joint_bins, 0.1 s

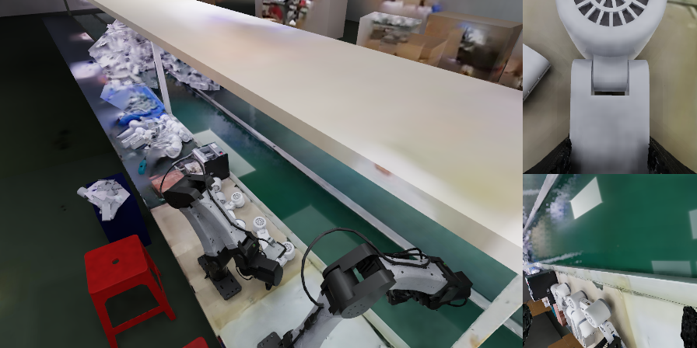R joints -23 108 83 -67 -55 1, 373 -190 155, 30 76 -58, -27 -51 -81, 94. L joints -65 65 18 -31 -41 -72, 166 87 25, 65 13 -75, 19 -98 -1, 41. Camera -238 -383 931, 47 63 -61, 80 -60 0

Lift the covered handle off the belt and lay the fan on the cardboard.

128 128 128 128 128 128 254 128 128 128 128 128 128 0
